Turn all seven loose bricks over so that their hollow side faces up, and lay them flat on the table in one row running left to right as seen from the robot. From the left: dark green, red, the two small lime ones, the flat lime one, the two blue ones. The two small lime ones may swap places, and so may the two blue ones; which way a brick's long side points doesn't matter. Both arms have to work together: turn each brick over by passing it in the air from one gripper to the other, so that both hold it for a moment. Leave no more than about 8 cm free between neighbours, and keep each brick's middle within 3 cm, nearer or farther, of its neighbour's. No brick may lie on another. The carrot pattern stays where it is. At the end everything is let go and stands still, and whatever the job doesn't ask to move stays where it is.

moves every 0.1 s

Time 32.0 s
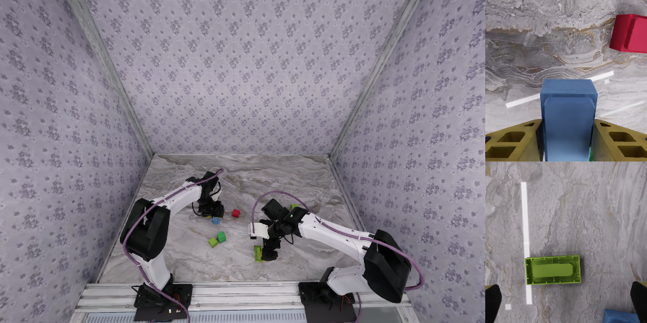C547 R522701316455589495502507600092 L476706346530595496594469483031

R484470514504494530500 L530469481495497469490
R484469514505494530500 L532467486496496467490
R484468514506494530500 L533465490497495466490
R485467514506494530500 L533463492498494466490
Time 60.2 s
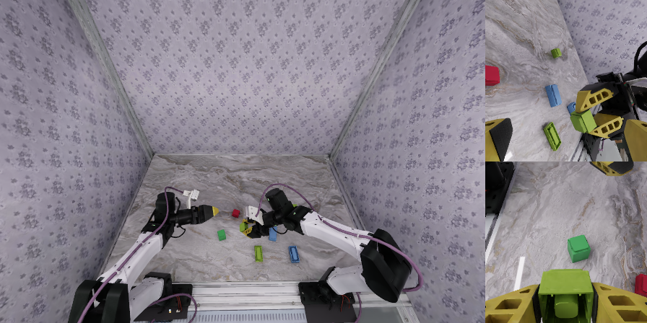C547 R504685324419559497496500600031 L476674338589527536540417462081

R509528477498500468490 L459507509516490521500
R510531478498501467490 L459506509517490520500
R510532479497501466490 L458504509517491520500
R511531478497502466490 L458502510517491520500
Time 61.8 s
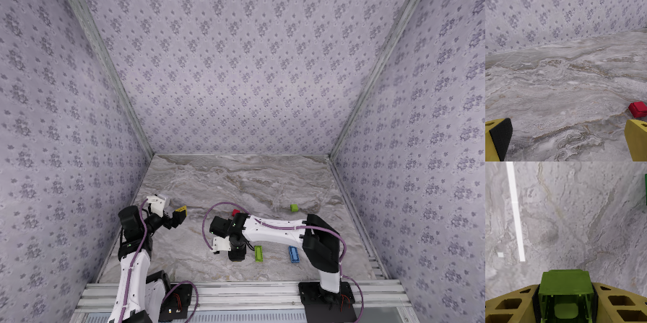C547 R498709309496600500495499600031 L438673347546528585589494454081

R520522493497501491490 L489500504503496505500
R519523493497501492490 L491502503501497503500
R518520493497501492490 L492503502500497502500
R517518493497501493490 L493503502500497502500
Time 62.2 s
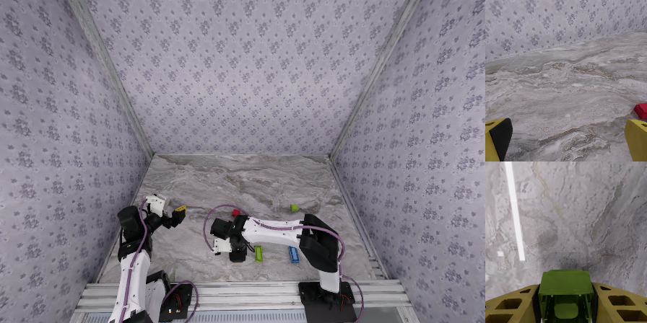C547 R499712309497600501496499600031 L437672347545526585589497454081

R516518493497501493490 L493504502500497502500
R517518492496501492490 L493504502500497502500
R517518492496500492490 L494504502
R518517492496500492490 L494504502
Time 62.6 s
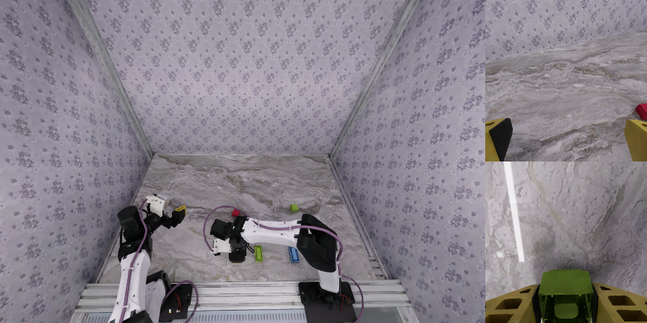C547 R499714310497600501496499600031 L437672348544526586589498455081

R518515492496500492490 L494504501
R518513492496500492490 L494504501
R518512492496500492490 L494504501
R519511492496500492490 L494504501
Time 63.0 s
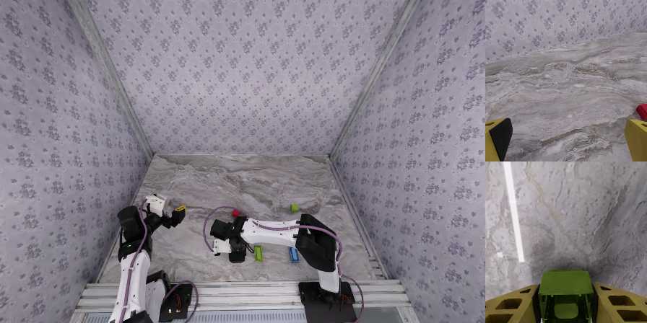C547 R499715310497600501496499600031 L437672348544526586589498455081

R519511492496500492490 L494504501
R519511492496500492490 L494504501
R518511492496500493490 L494504501
R519511491496500492490 L494504501
R516509492497500493490 L495504501
R514507493497500494490 L497504501
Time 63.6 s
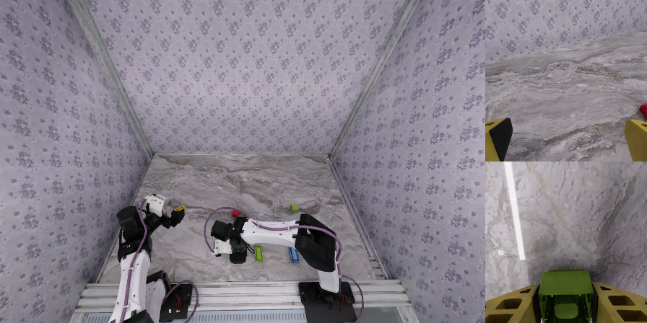C547 R500716309498600500496500600031 L436672348543526587590499456081

R514507493497500494490 L498504501
R514507494497500494490 L499504501
R514507494497500494490 L499504500
R514507494497500494490 L499503500
R514507493497500494490 L499503500
R514507493497500494490 L499503501
R513506494497500495490 L499503501
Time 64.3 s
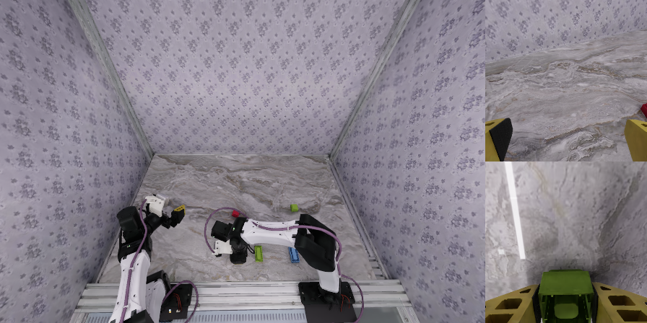C547 R500717309499600500496500600031 L436672348542527587590499456081

R512505494497500495490 L499503501
R512505494497500495490 L499503501
R512505494497500495490 L499503501
R512505494497500495490 L499503501
R512505494497500495490 L499502500
R512505494497500495490
R512505495497500495490
R512505495498500495490
R512505495498500495490
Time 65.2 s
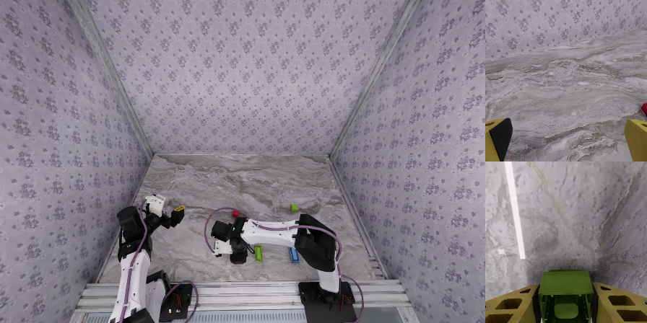C547 R500717309499600500496500600031 L435673348542527587590499457081

R512502495498500495540
R511499495498500495540
R508494497498500496538
R499489500500500500514
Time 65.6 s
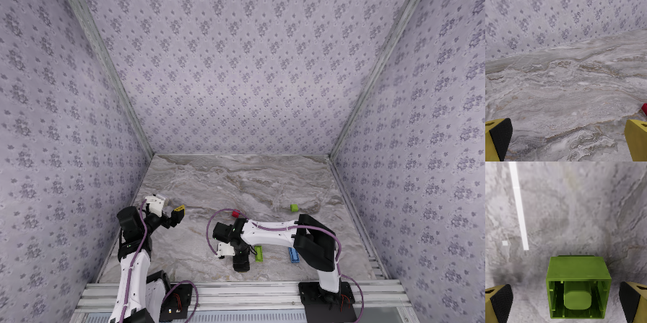C547 R505718307505600497496503600079 L435673348542527587590499457081

R494480503501504502508
R490472506502508504500
R484465509503516506500
R481461512505522507500
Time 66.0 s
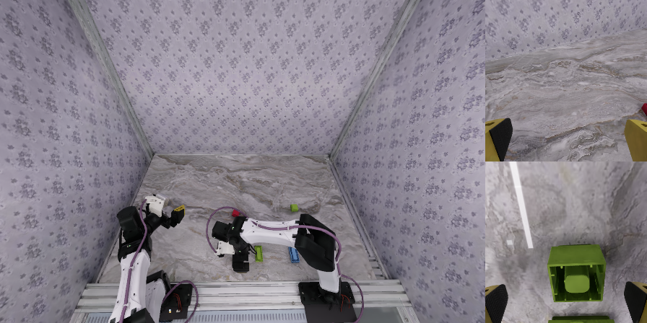C547 R504714307507600497504503600083 L435673348542527587590499457081

R479462515505527508500
R479465516505529508500
R478469519505530508500
R477474522506530508500
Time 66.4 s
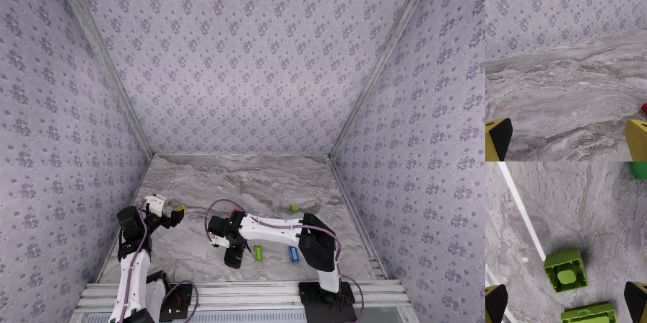C547 R499707310501600499528500596083 L435673348542527587590499457081

R477478525506531507500
R477482526506531506500
R477483526505532505500
R477482526506532506500
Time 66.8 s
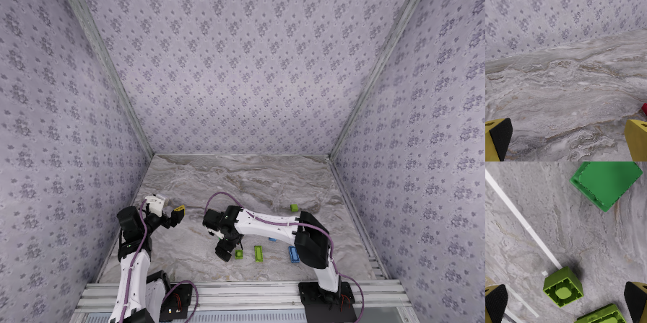C547 R493705314499600502551499586083 L435673348542527587590499457081

R477481526506532506500
R478481526506531506500
R479482526506531506500
R482483525507532506500
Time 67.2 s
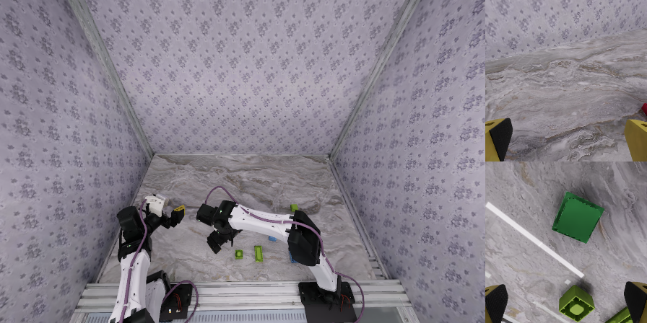C547 R486702320497600506575498566083 L435673348542527587590499457081

R485488523507532505500
R486493522507532506500
R487501521506527505500
R488507521506523505500
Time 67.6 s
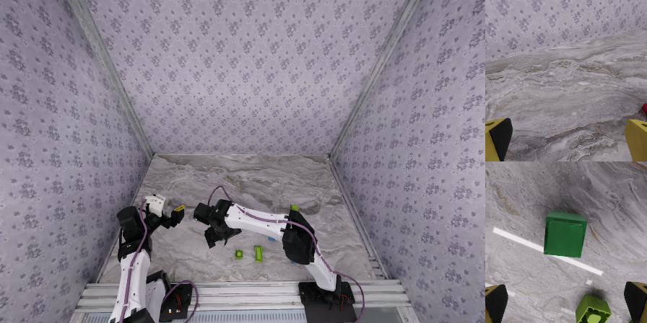C547 R485704322499600509589497546083 L435673348542527587590499457081

R487509521506516506500
R486509521507511507500
R486505519507507507500
R488506518506505506500
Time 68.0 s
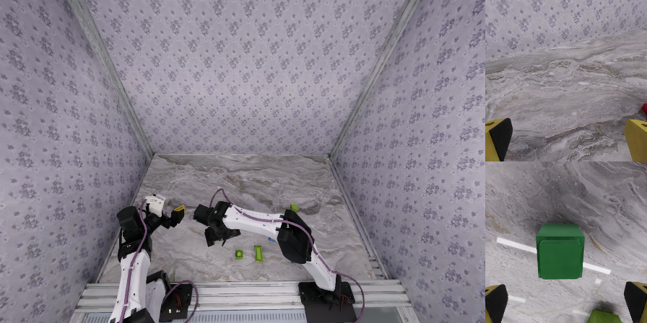C547 R484709324500599510593497535083 L435673348542527587590499457081

R489506516506503505500
R490506516505503505500
R491504516505502505500
R490504516505502505500
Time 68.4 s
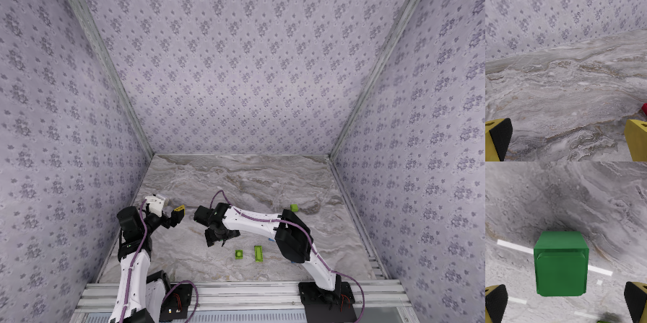C547 R483712325499599511594497535083 L435673348542527587590499457081

R490504515505502505500
R490503514505502505500
R491503514505502504500
R490501514505502504500
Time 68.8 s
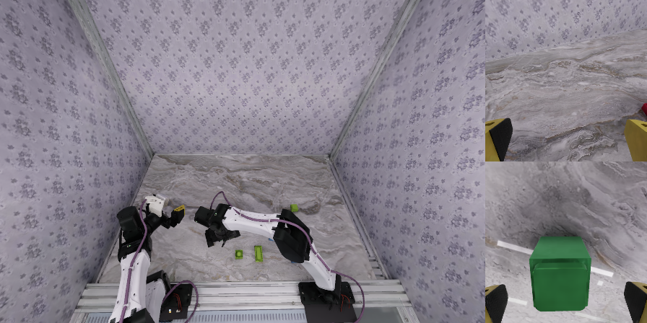C547 R483714325499599511594497534083 L435673348542527587590499457081

R490500514505502504500
R491498514505502505500
R491496514505502505500
R491495514505502505500
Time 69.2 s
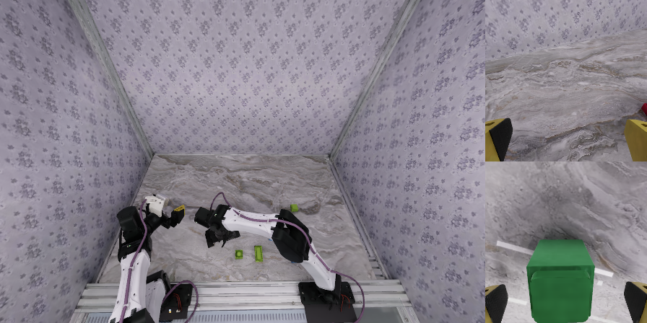C547 R483715325499599511594497534083 L435673348542527587590499457081

R491493514505502505500
R491493514505502505500
R491493513505502505500
R491493513505502505500
R491493513505502505500
R491493513505502504500
R491493513505502504500
R492493512504502504500
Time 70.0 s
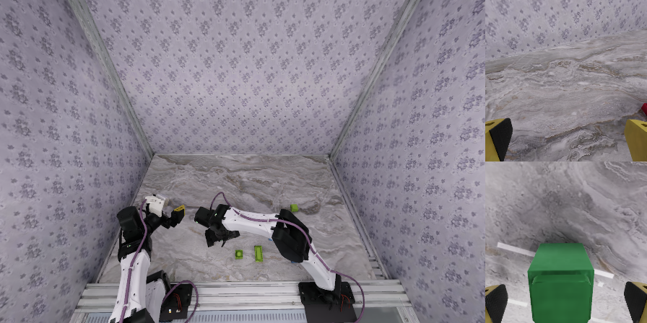C547 R483715326499599512594497534083 L435673348542527587590499457081

R492493511504501504500
R492493511504501504500
R492493510504501504500
R492493510504501504500
R492494510504501504500
R492494510504501504500
R493494510504501504500
R493494509504501503500
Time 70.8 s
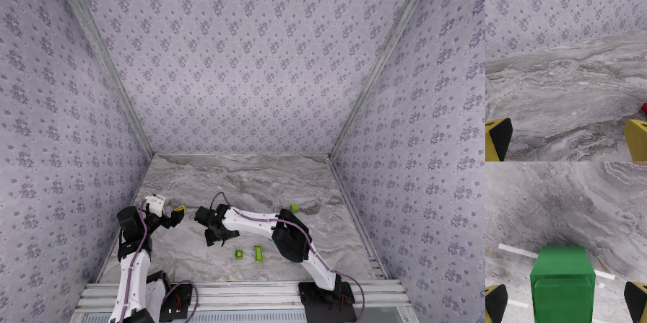C547 R482715326498599512594498534083 L435673348542527587590499457081

R494494509503501503500
R494494509503501503500
R494494509503501503500
R494494509503501503500
R494494509503501503500
R492493511503502503493
R491492514503502503493
R490491514503502503486
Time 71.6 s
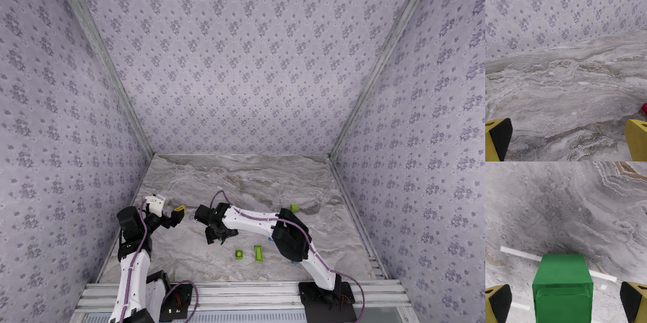C547 R481715329497599513595499533074 L435673348542527587590499457081

R492492512502502502486
R495494508502502501486
R497496506501502500486
R499497503501502499486 L502500500500502499500
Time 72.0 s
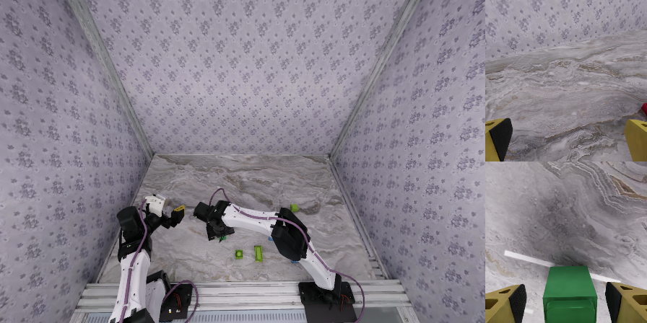C547 R480714331495599515595500532055 L435673348542527587590499457081

R499496503501501499486 L504500499500504499500
R500496502501501499486 L507500498501507498500
R500496502500501500486 L510501498501510498500
R499496502500501500486 L513502497501512497500
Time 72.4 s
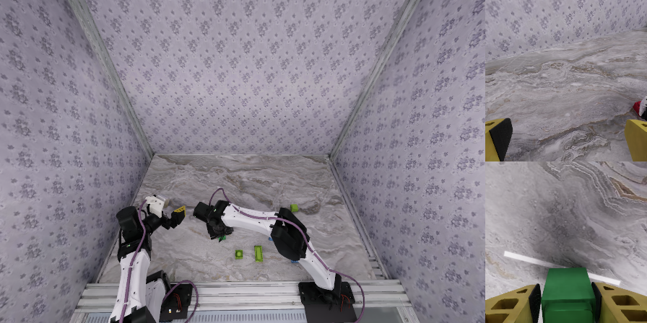C547 R480714331495599515595500531033 L437673347548526584587497451081

R499496502500501500487 L516501497502513498500
R499496502500501500490 L519500496503513498500
R499496501500501500493 L521499495504513498500
R500491500500501500493 L523499495504514498500
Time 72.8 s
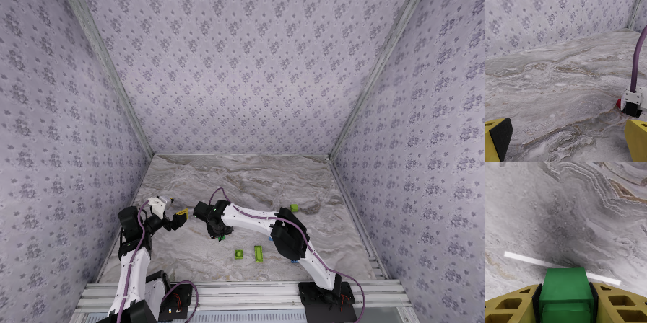C547 R480714331495599515595500531031 L441674345556524579583494444081

R500486499 L525499495504515498500
R502478497500501504490 L526498495505515498500
R503471496499501508490 L526499494505514498500
R505464495498502516490 L526499494505514498500
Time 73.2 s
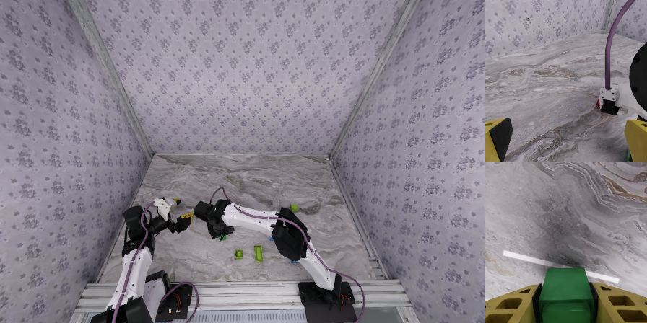C547 R482712331496599514595499530031 L449675343568521571573494432081

R504455495497503525490 L525498495504514498500
R500451497497503532490 L524497495504514497500
R494452499497503536490 L524498495503513497500
R491458499497502537490 L525498494503513497500
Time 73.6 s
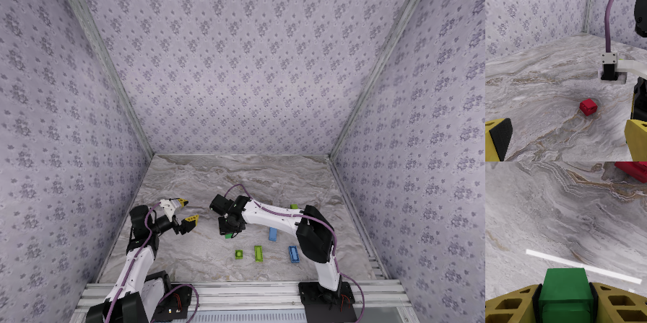C547 R489704330478597511595519523031 L455675341577517562563495423081

R491463498497502538490 L525498494503513497500
R491464498497501538490 L524498494503513497500
R491460499498501540490 L524499494502513496500
R489456500499500541490 L524498494503513496500
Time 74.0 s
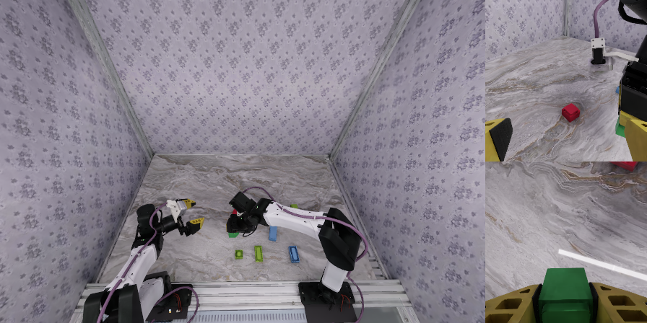C547 R495701330455589508589544515031 L462676339584514552553494415081

R490454500499500541490 L524498494503513496500
R490452499500499541490 L524497494503513497500
R491451499501499541490 L524497493503513497500
R492449498501498541490 L524497493503513497500
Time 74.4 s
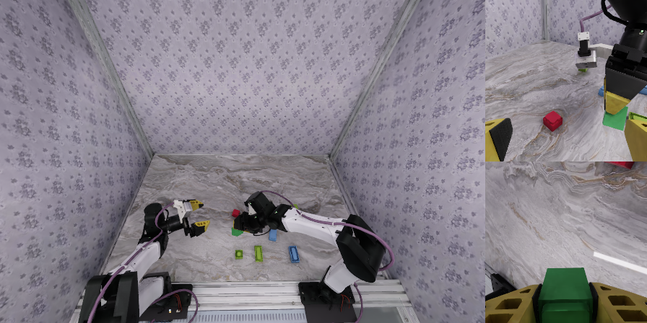C547 R499698330433574508574567506031 L469676337591511541541494409081

R493447499502498541490 L523498493503513497500
R495445499503498542490 L523499493503512496500
R497444497504498542490 L523499493503512496500
R497444496504497541490 L524498493503513496500
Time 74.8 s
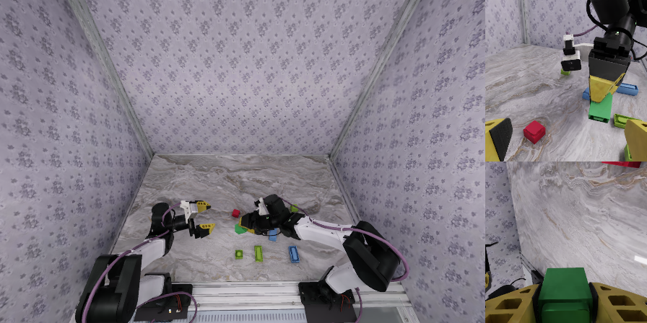C547 R502695331417555510555583497031 L475677335595508530531494405081

R497442496506497541490 L524496494504513497500
R496442496507497541490 L522495495505512497500
R497444495508497541490 L520493497505512496500
R496449495508496536490 L522492500505512496500
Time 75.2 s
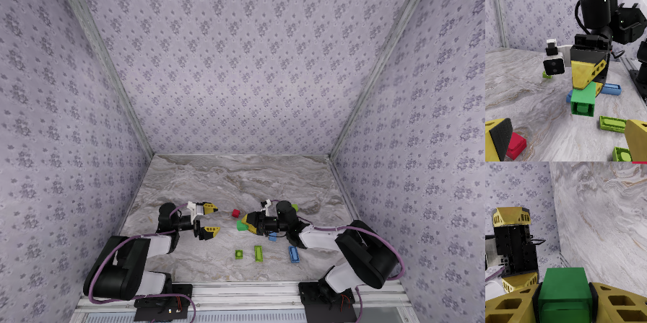C547 R504690332405527515525596489031 L482679332598505517517493402081

R498453494509496532490 L526491502506512496500
R498452492511495525490 L533489503507511496500
R498456490512494519490 L536490503506509497500
R499462489512494513490 L536491505504504497500
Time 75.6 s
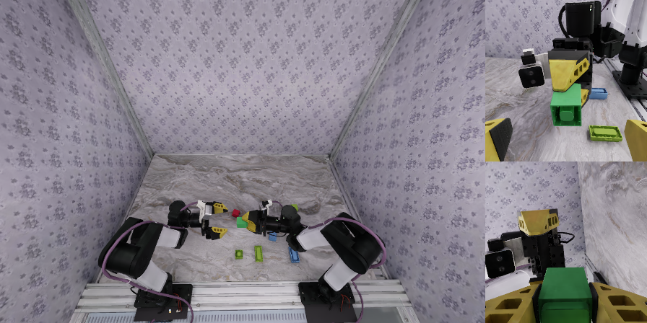C547 R503684333402510517508599489031 L491678330600502502502496400081

R499471489510494509490 L533492508503500498500
R500477489509495507490 L524495512501497499500
R500479489509495507490 L520496513501495499500
R500479490509495507490 L519499514500495499500
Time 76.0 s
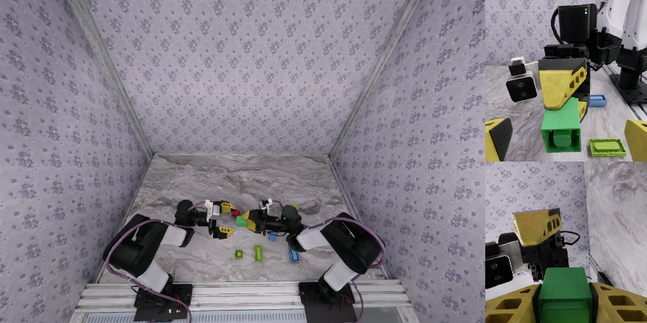C547 R503683333402508517506599490031 L498677330600501500500499400081

R500480489509495506490 L519501512499495500500
R500481489508495506490 L516500512499496500500
R500482489508495505490 L513498511500495499500
R500482489508495505490 L513500510499496500500
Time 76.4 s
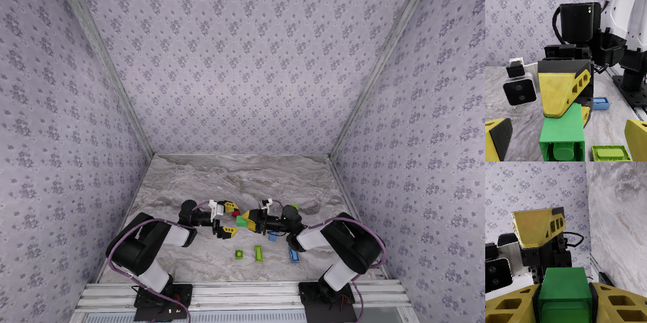C547 R503682333402507517506599491031 L501677330600501501501499400081

R500482489508495505490 L515501509499496500500
R500482489508495505490 L513501509499497500500
R500482489508495505490 L512501509499496500500
R500483490508495505490 L512501509498496500500
